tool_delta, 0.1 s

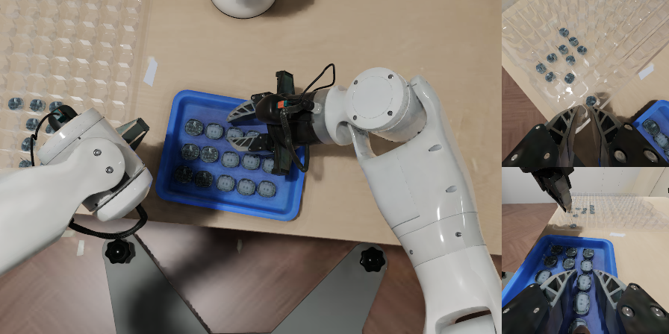R -7 828 207, -77 64 4, 5 0 100, 32. L -195 813 158, -20 95 23, 74 0 67, 14. Camera 869, 2 98 18, 100 -2 0

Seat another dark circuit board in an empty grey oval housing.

R500505497500499500499 L527468509511499465501
